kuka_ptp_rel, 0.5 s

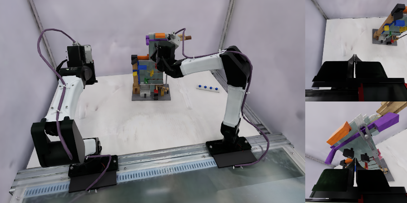R joints 46 97 70 31 55 31, 432 -45 308, 99 -15 3, -11 -82 -56, 0. L joints -3 49 55 -32 0 0, 288 290 269, 90 -5 -44, -5 -100 0, 0. Camera -472 137 727, 76 -14 -63, -17 -98 0

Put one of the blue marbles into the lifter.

R: PTP_REL {A1 -0.06, A2 -0.27, A3 -0.53, A4 0.48, A5 0.05, A6 -0.03}
